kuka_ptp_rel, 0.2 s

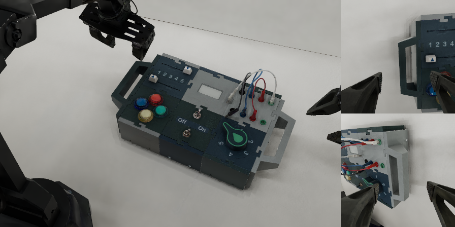R joints 12 27 4 45 60 -12, 430 -66 147, -3 64 -77, 0 -77 -64, 67. L joints 12 2 25 -4 49 12, 382 369 171, 23 1 -97, 1 -100 -1, 67. Camera -84 -16 795, 49 28 -83, 50 -86 0

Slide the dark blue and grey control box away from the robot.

R: PTP_REL {A1 -0.13, A2 -0.04, A3 -0.53, A4 -0.21, A5 0.67, A6 0.30}
R: GRIP(67.8)
L: PTP_REL {A1 0.02, A2 -0.25, A3 -0.18, A4 0.09, A5 0.36, A6 -0.10}
L: GRIP(67.7)
